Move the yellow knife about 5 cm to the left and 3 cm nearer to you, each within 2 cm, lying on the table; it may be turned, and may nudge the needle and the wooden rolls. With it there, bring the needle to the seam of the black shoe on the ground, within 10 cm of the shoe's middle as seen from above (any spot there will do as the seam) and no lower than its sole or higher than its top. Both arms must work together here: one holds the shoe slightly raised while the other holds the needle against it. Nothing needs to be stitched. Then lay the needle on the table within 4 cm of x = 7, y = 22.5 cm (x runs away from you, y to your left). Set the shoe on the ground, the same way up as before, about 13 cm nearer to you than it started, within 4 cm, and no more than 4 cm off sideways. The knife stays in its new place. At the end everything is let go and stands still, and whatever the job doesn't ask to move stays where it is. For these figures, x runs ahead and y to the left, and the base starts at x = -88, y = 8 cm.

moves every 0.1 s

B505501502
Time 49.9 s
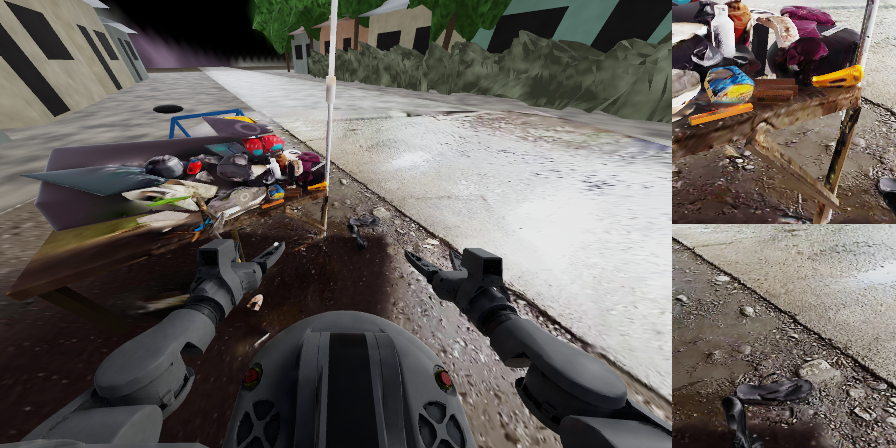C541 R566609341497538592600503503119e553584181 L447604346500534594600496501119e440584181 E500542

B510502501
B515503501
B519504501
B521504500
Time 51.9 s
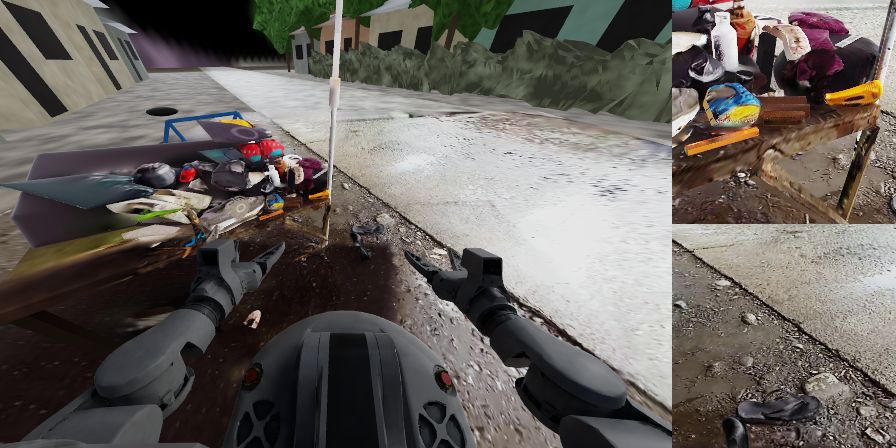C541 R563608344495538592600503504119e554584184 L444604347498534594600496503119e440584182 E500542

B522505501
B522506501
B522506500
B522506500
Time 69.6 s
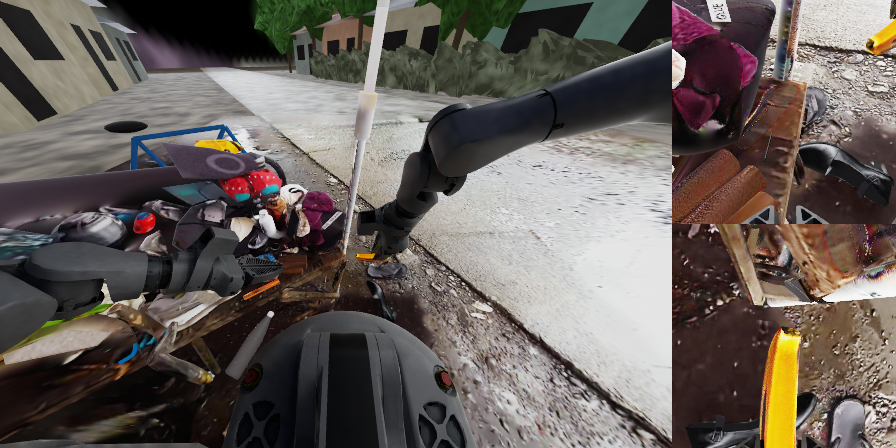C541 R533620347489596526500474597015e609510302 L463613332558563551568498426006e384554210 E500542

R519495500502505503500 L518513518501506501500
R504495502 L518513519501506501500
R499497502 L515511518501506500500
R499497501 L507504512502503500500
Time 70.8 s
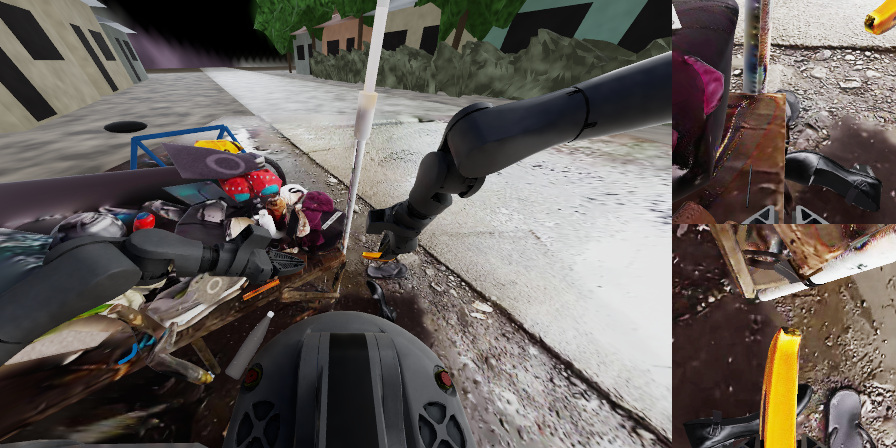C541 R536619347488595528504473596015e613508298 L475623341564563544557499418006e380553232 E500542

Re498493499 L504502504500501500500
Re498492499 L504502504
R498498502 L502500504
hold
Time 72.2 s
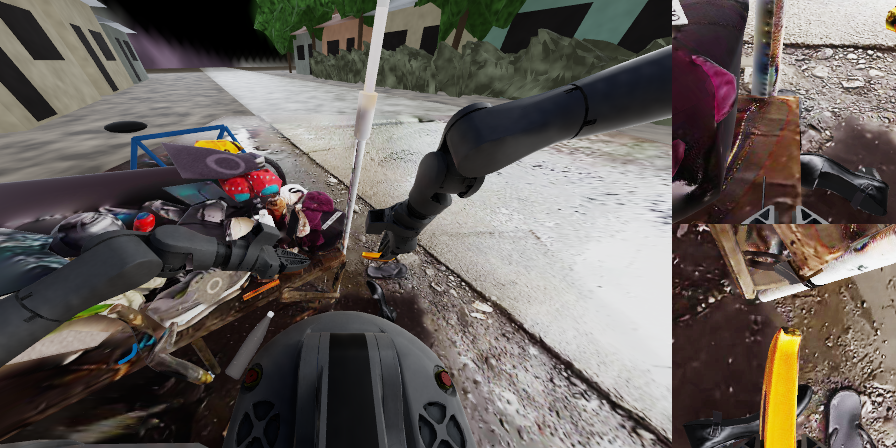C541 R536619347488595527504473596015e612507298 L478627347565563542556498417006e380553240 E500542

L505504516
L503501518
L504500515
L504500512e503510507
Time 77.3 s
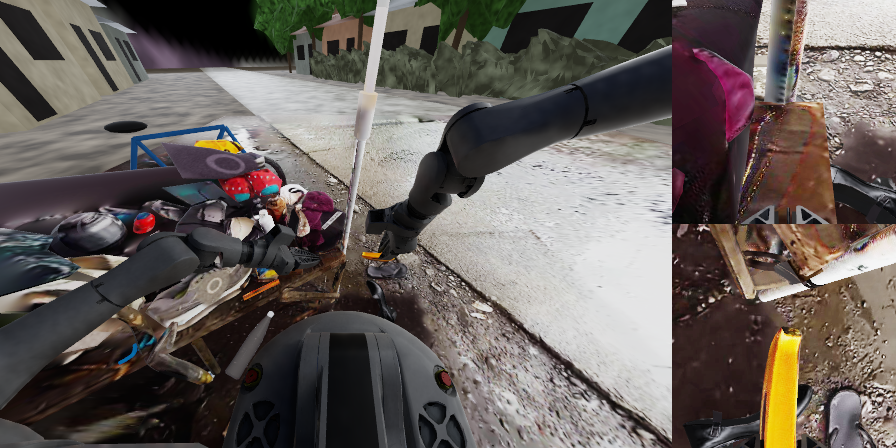C541 R536619347488595527504473596015e612507298 L485635356566562543555499417006e383561251 E500542

L499502499500500501493
L499502499500500501493
hold
hold
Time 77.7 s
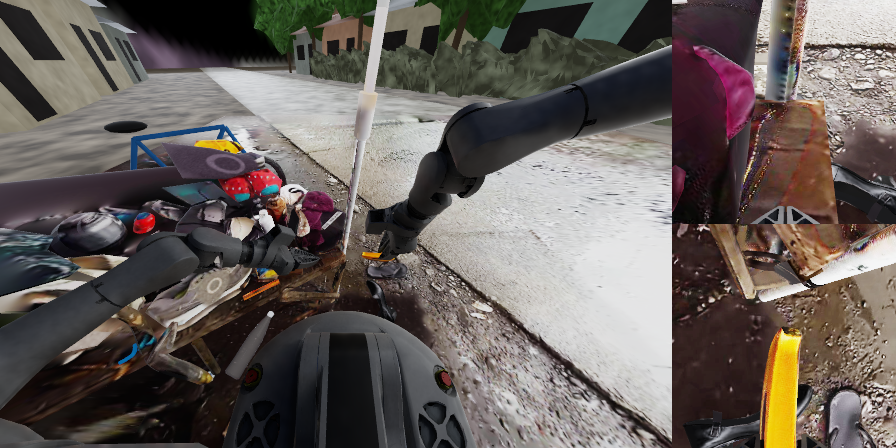C541 R536619347488595527504473596015e612507298 L484636356565563543555499417000e383560251 E500542

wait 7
L500497501
L500495501
L500495500500493500500
L501494499500487500500
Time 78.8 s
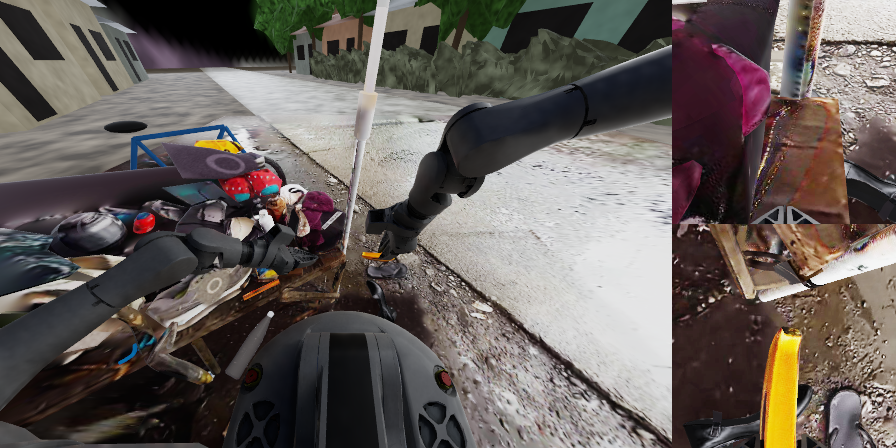C541 R536619347488595527504473596015e612507298 L483635357561564547561500421000e384562249 E500542

L507497493499484499500
L508497493499482498500
L508496493500482498500
L508496494500482498500
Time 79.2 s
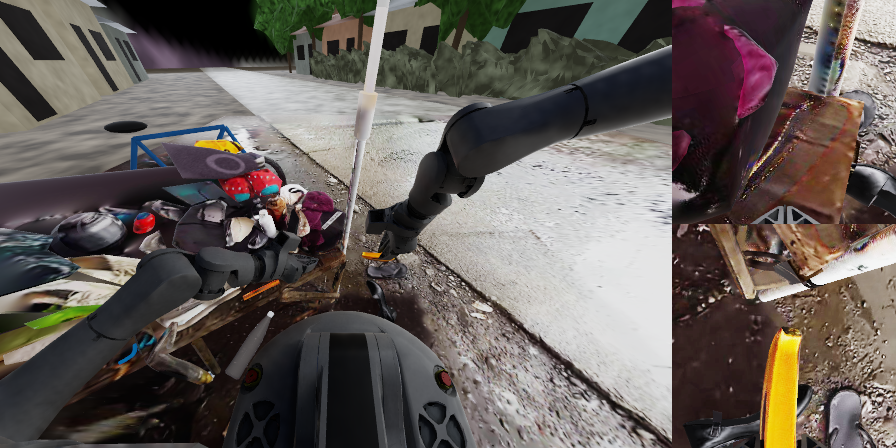C541 R536619347488595527504473596015e612507298 L483636355546565561580500439000e390575241 E500542

L507495495500481498500
L508495495500481498500
L509496495499482497500e540538492
L508495497499482497500e541532494
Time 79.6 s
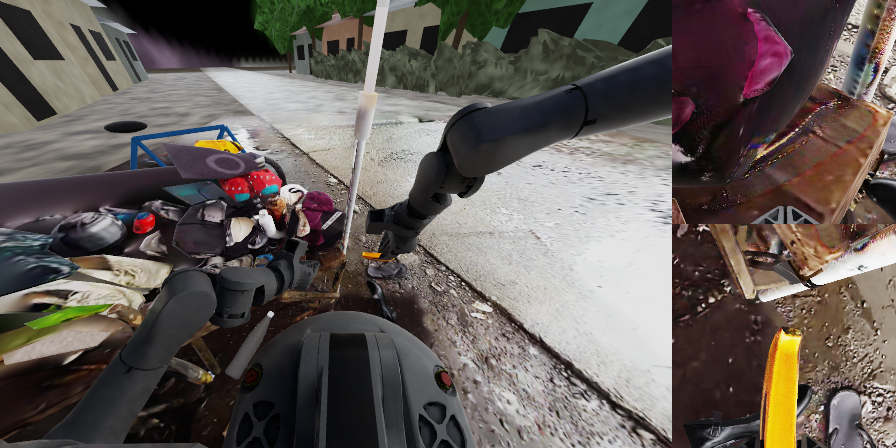C541 R536619347488595527504473596015e612507298 L483636353528565570593500463000e406592235 E500542

L505494500500481498500
L506495500501481498500
L505495500501481498500
L504496500500480497500
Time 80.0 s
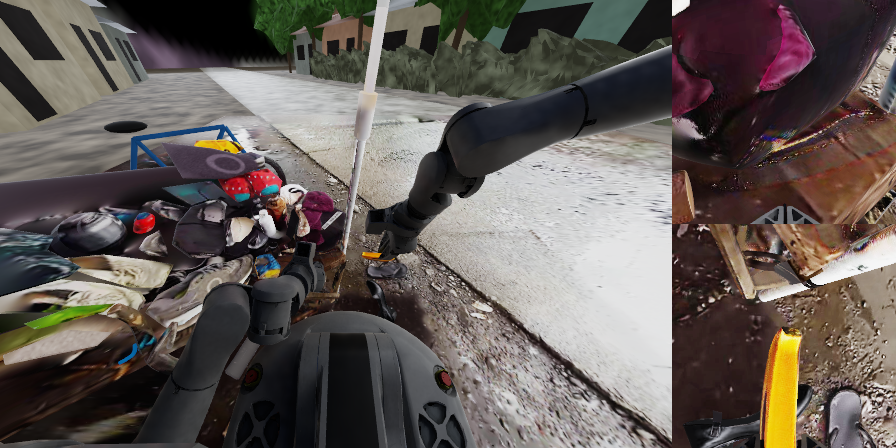C541 R536619347488595527504473596015e612507298 L484635352508565575599501489000e427602232 E500542

L503497500500480497500
L503497499500480498500
L505498498500480497500e572503481
L506499498500480496500
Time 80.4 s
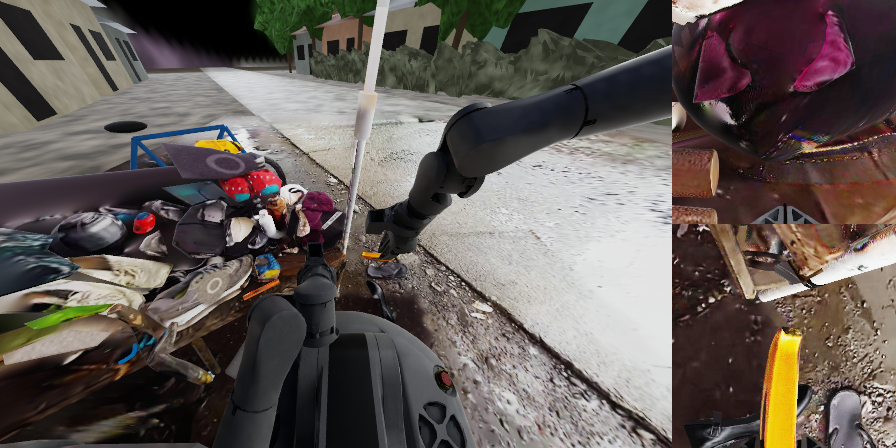C541 R536619347488595527504473596015e612507298 L483635351486565575598501517000e450606226 E500542

L506500499499489496500
L503500500500496498500
L499499501
L500499502
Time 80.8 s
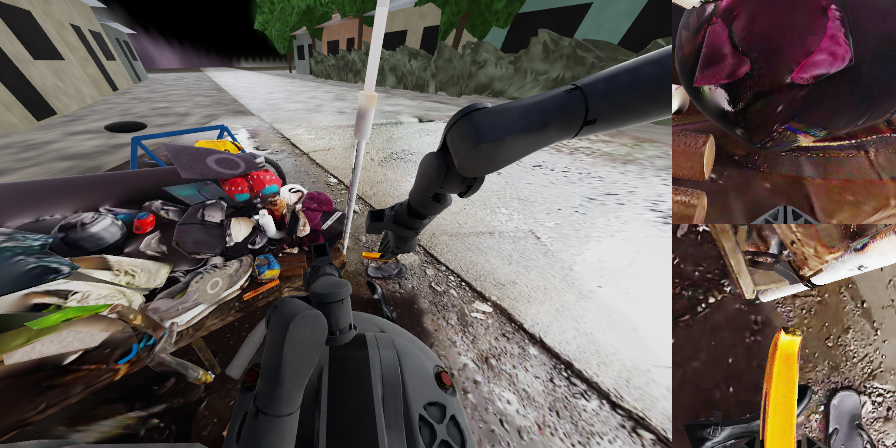C541 R536619347488595527504473596015e612507298 L485635350483566574597499523000e458605224 E500542

L499498502
L499498502
L500498502
L500498501
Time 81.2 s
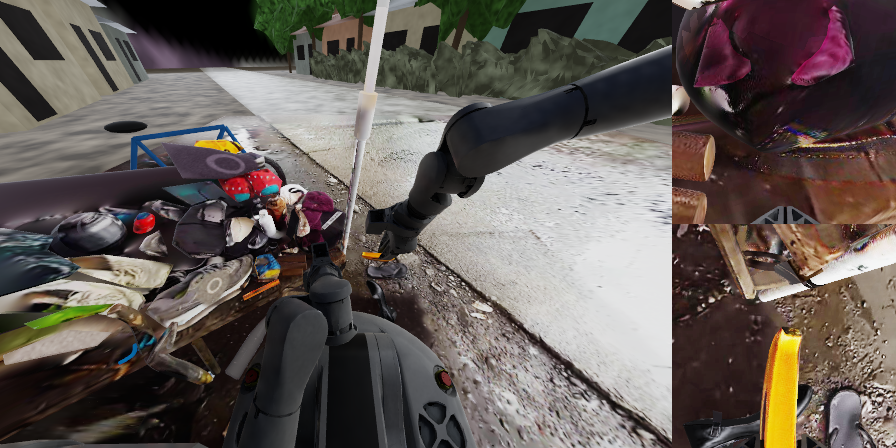C541 R536619347488595527504473596015e612507298 L485635351483565574597499524000e458605224 E500542

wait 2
L499500502
L499501504
L499502503
L501503501e513497493
L502502500e513497493
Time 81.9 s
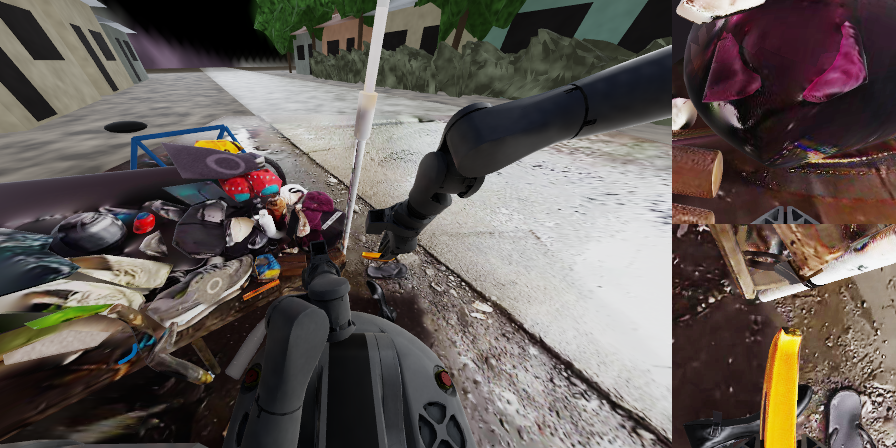C541 R536619347488595527504473596015e612507298 L483635352481564574597499525000e460605224 E500542

L505504497
L504502498499501499514
L503502499499501499510
L503501499499501500508
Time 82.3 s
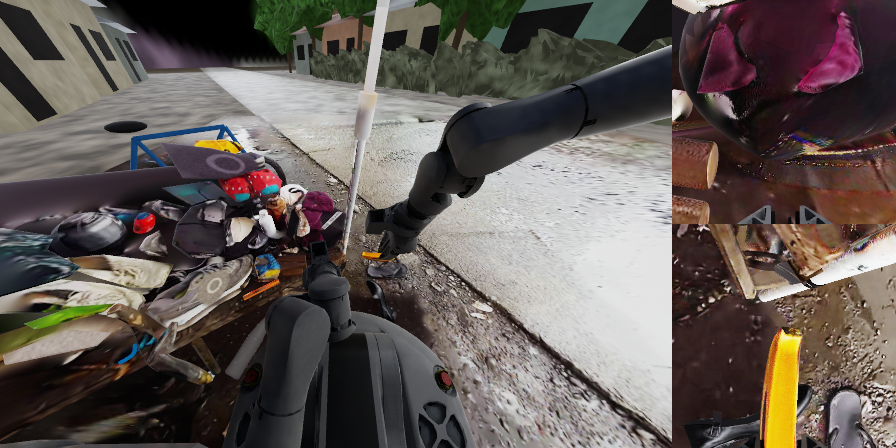C541 R536619347488595527504473596015e612507298 L484636352482565574597499525009e461604223 E500542

L502501499
hold
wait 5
L502500496
L503501493
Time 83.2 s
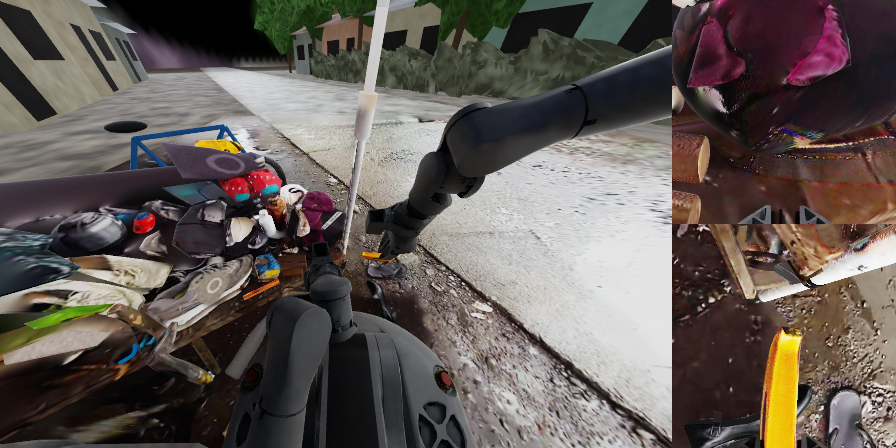C541 R536619347488595527504473596015e612507298 L485636351483566573597499523009e462604223 E500542

L500501493
L498502494e508495486
L498503495e508495486
L501504494
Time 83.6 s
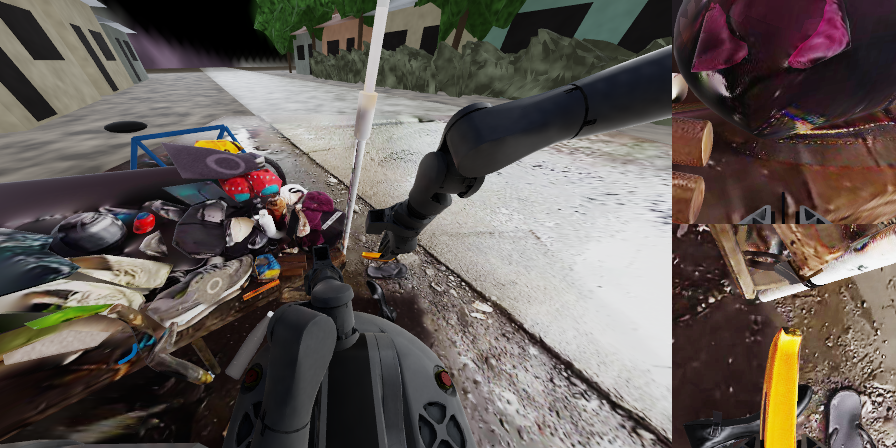C541 R536619347488595527504473596015e612507298 L485637349483566573597499524009e463603219 E500542

Re501500499 L500502496e495500496
L500502497
L498502499
L499503500
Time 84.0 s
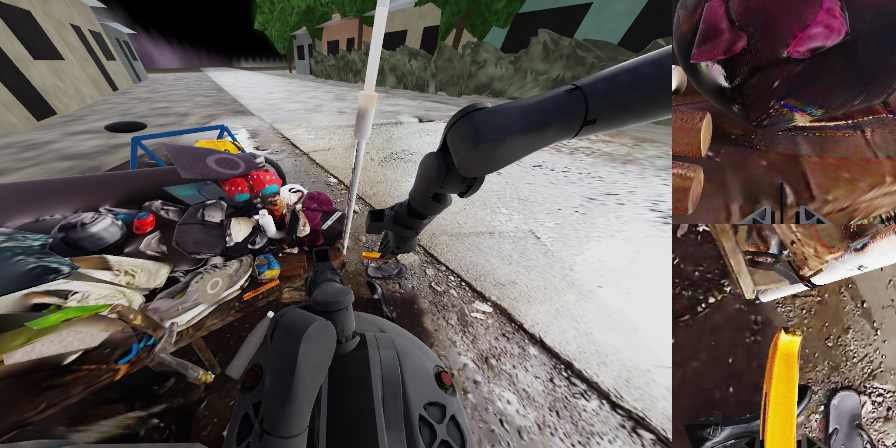C541 R536619347488595527504473596015e612507298 L486637348483566574597499524009e462603218 E500542

L499503499
L499501499
L499501499500500500490
L499501500500500499490
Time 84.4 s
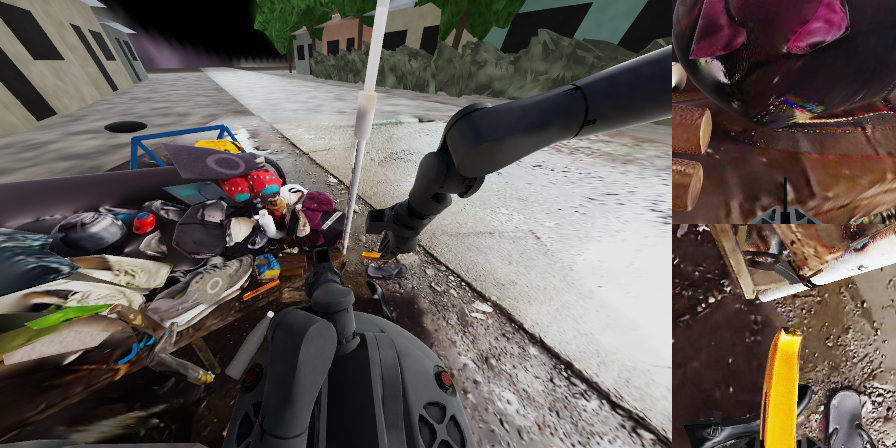C541 R536619347488595527504473596015e612507298 L486638348483566573597499524001e462603218 E500542

L499500500
hold
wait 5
L500495499
Re501500499 L500495500e502500501
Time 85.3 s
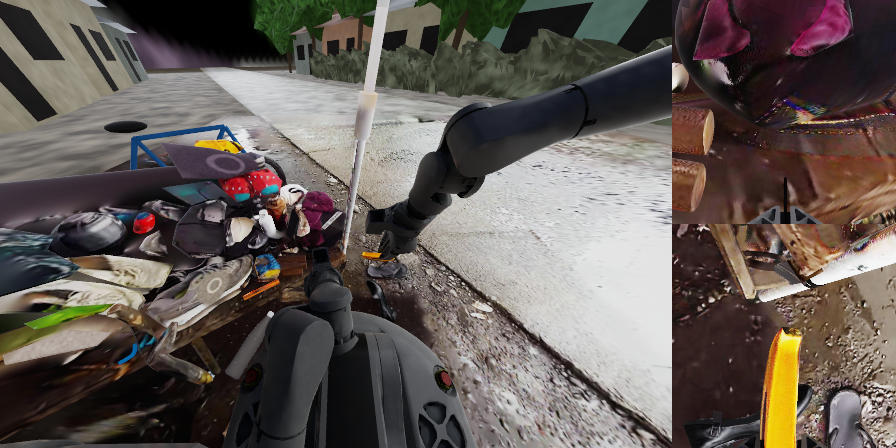C541 R536619347488595527504473596015e612507298 L485637348483566573597498524001e461603218 E500542

L500491500
L497484496501507501499
L495478493501514500499
R486502499499494498500 L491479492500515501499
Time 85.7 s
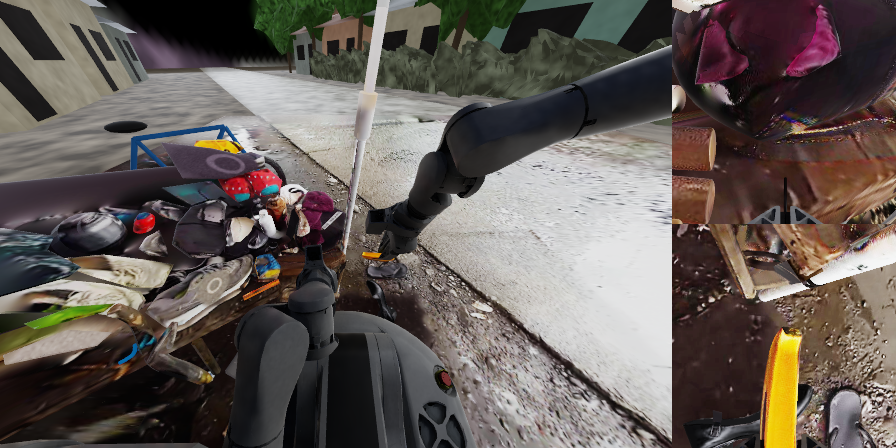C541 R535619347488596527502473596015e611506299 L485632345493566575599497511001e455604218 E500542

R471503498498488496500 L492480493501514501499
R468504497498488496500 L490484495501511502499
R467505496498487496500 L482482492504511502499e435494504
R479503498499492498500 L484487495503507502499e459494500
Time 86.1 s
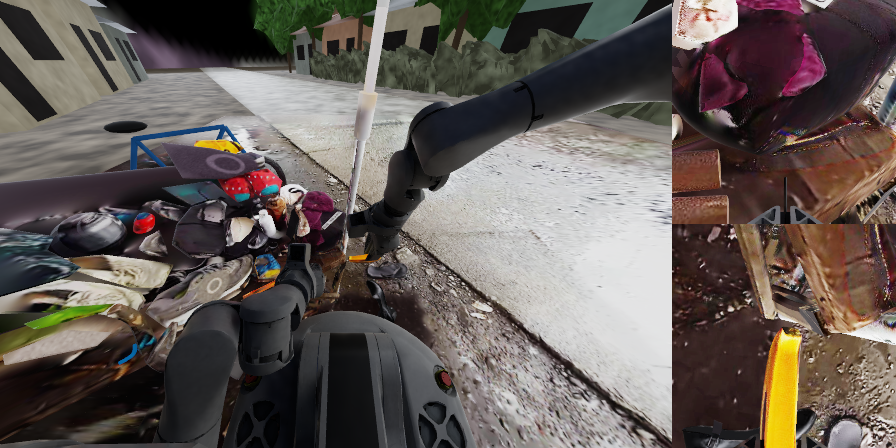C541 R524620347490597523486476596015e601504306 L482626343505564577600497496001e436604221 E500542

R491501499500497500500 L493495498
L498499500
L498499501
L498499501
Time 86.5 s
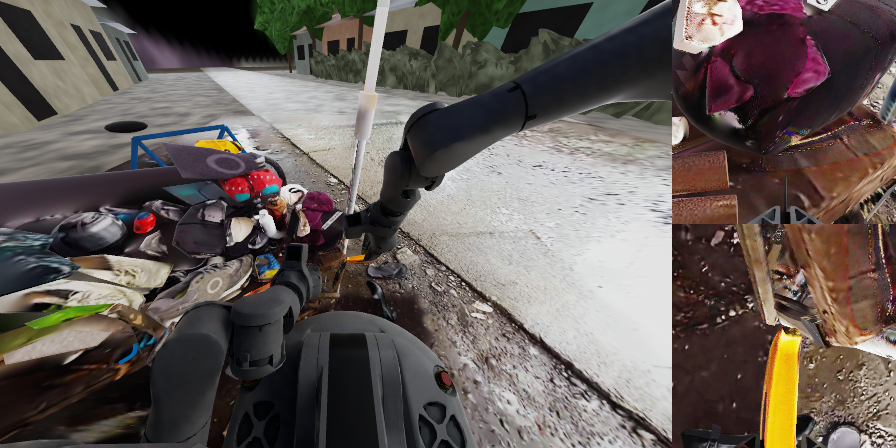C541 R523620346490597523485476596015e599503307 L481625342506563577600497495001e433603221 E500542

L498499501
hold
hold
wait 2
R486502498499494498500 L489494492502505500499
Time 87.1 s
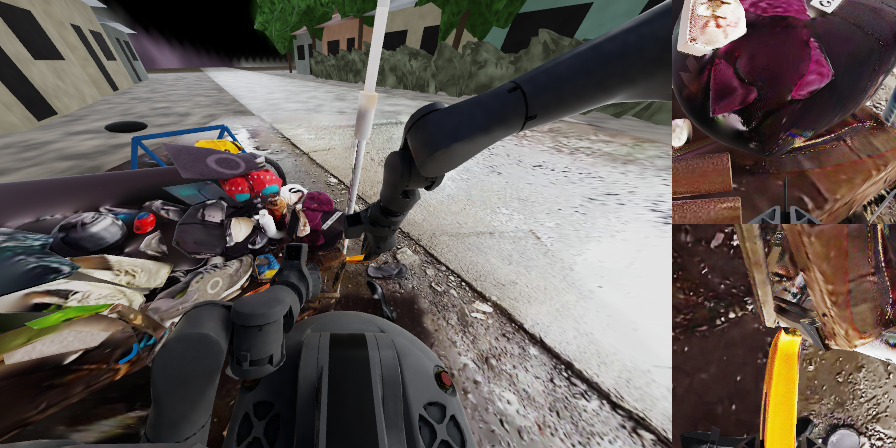C541 R522621346489597522483476596015e598503307 L479624342506563578600498494001e430601219 E500542

R472504497498488496500 L478487484504510499499
R471503497499489497500 L481489481503510500499
R471504499499489497500 L484491479503511500499
R469504500498487496500 L481488478504512499499e434419452
